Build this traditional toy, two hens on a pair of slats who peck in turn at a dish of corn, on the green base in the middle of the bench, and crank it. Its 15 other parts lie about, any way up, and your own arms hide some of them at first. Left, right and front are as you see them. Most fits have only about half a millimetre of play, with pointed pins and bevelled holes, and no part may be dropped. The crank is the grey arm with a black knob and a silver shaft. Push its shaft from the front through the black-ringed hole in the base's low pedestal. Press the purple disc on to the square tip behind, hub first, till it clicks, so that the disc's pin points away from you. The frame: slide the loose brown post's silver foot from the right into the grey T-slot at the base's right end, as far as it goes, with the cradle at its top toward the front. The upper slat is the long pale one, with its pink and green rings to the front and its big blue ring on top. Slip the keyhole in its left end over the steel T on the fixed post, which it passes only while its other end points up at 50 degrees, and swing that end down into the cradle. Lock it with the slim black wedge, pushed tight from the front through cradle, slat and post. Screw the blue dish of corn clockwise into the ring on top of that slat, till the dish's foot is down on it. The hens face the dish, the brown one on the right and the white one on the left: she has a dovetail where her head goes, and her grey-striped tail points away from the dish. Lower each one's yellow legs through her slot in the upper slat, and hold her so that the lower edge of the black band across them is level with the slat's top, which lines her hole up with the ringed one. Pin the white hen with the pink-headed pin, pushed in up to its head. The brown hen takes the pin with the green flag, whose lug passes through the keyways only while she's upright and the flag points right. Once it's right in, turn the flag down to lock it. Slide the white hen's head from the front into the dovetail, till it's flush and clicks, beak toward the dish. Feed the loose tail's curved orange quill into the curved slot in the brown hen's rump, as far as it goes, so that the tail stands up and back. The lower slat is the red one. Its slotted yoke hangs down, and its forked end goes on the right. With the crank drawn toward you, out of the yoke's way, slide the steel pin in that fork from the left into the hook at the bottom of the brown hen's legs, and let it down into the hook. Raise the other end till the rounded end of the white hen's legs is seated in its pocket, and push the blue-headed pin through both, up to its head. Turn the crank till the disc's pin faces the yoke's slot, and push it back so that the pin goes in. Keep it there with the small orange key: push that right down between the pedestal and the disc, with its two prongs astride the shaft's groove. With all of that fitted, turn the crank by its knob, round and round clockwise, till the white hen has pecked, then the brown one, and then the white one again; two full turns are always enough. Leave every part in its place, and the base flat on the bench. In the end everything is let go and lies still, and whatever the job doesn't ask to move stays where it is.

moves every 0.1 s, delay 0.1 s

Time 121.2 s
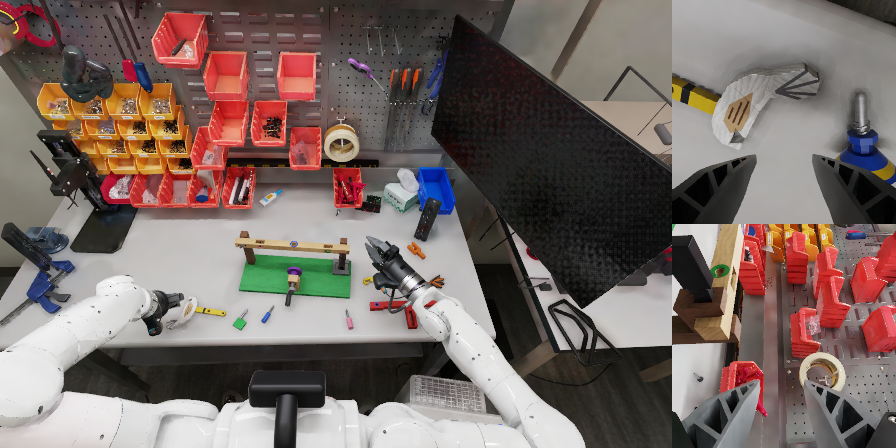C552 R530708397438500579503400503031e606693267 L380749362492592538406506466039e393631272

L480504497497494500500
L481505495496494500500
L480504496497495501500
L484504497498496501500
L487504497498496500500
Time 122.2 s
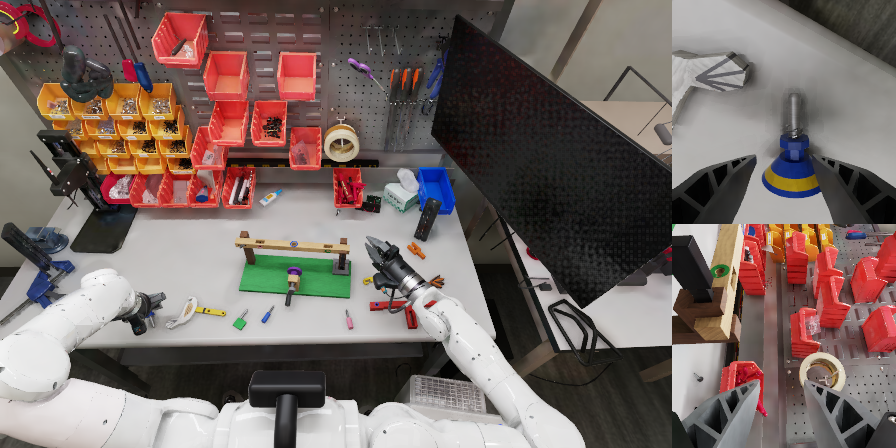C552 R530708397438500579503400503031e606693267 L366753359487595529412502453039e392632277

L494501498
L497501499
hold
hold
L498508500
L498514500500499501500
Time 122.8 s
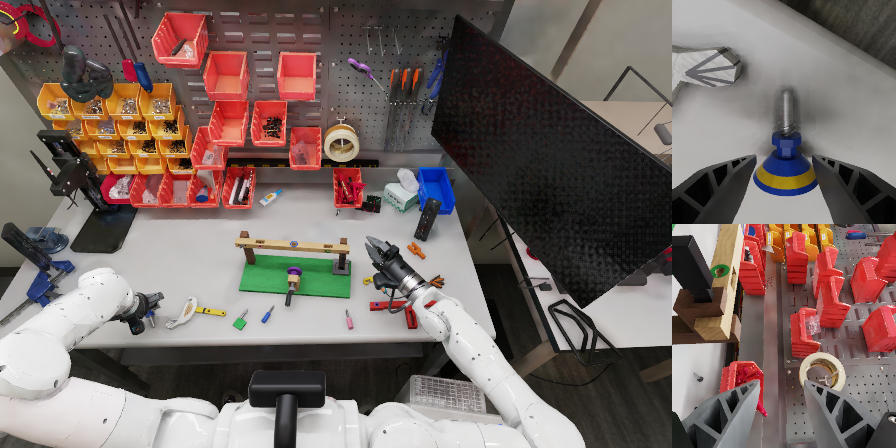C552 R530708397438500579503400503031e606693267 L365753359486595528412501452039e392633278

L499515499
L501511499
L501509500
L500508501
L500508500
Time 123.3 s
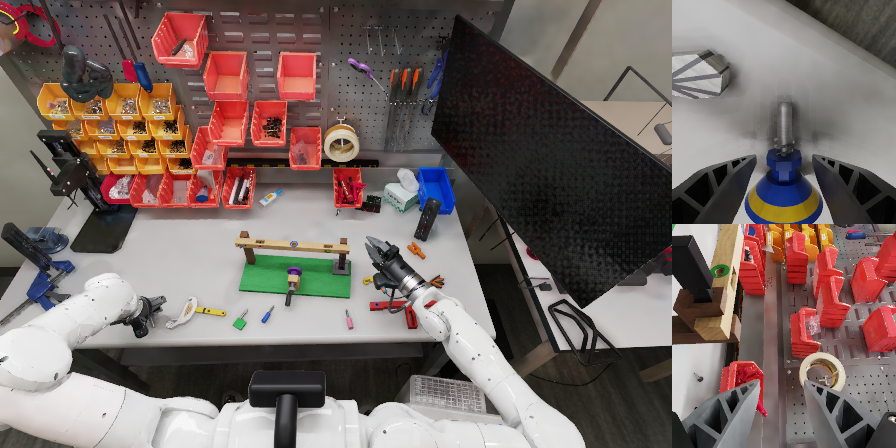C552 R530708397438500579503400503031e606693267 L364759359485595528413501451039e390635281

L499508500
L499507501
L499506501
L498503501500499501461
L499501500500499501461
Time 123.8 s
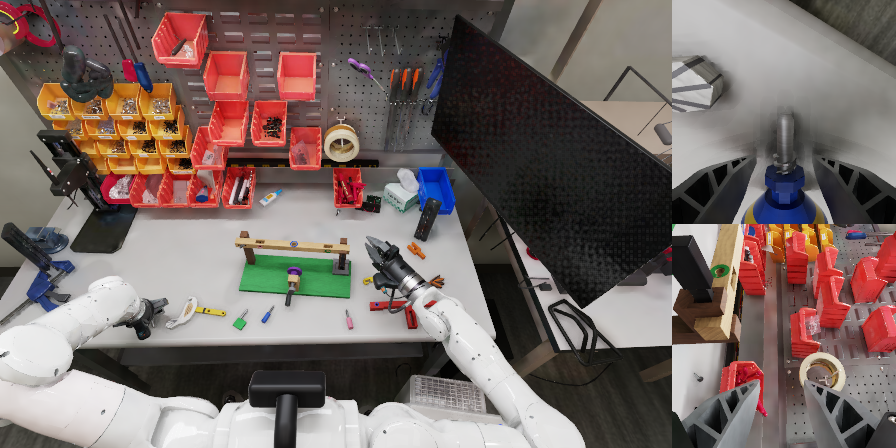C552 R530708397438500579503400503031e606693267 L364763359485595528413501451032e388636282

L500500500500500500475
L500500500500500500477
L500500500500500500477
L500500500500500500477
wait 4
L501486501
L502472501
L510457510506503502490
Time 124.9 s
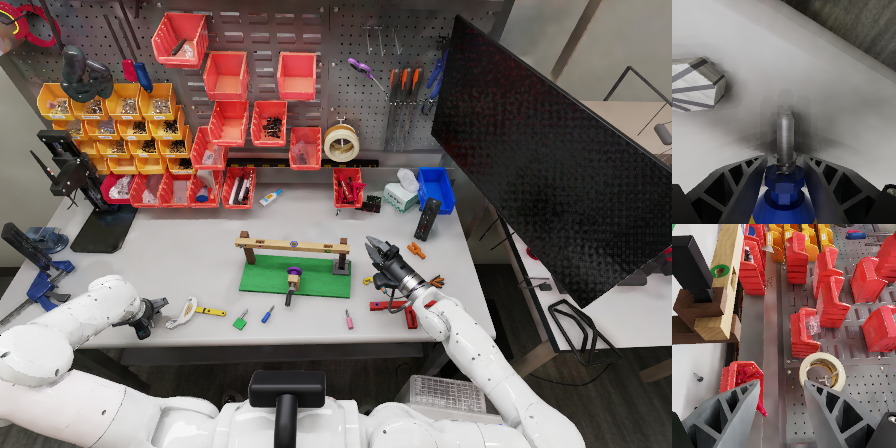C552 R530708397438500579503400503031e606693267 L365760359485595527413500451024e390635281

L519452515511505502490
L529451519513506502490
L531451521514506502490
L536453522515507502490
L539455523516508503490
